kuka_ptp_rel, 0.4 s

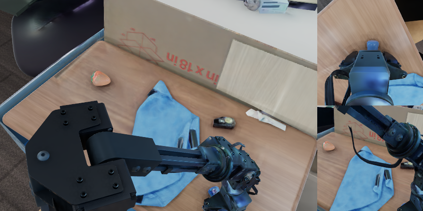R joints -33 12 29 0 47 89, 241 -163 18, 1 -2 -100, -85 52 -1, 51. Camera 17 -163 572, 50 34 -80, 57 -82 0

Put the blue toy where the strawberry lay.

PTP_REL {A1 -0.11, A2 0.08, A3 -0.13, A4 0.01, A5 0.00, A6 -0.11}
GRIP(52.0)
